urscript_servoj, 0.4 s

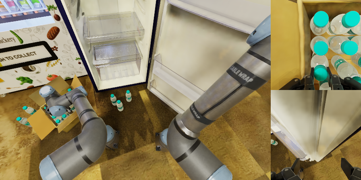R joints -140 -76 -45 -130 112 -45, 151 -451 723, 48 1 -88, -1 -100 -2, 88. L joints 131 -107 130 -113 -90 -102, 167 542 162, 0 0 -100, 60 80 0, 30. Camera -179 -5 1087, 52 4 -85, 5 -100 -1
servoj([-2.4360, -1.3312, -0.7796, -2.2730, 1.9476, -0.7897]) # right
rq_move(0) # right
servoj([2.2831, -1.8642, 2.2664, -1.9730, -1.5726, -1.7871]) # left
rq_move(168) # left

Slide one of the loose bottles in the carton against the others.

servoj([2.2831, -1.8642, 2.2668, -1.9745, -1.5726, -1.7828]) # left
rq_move(124) # left
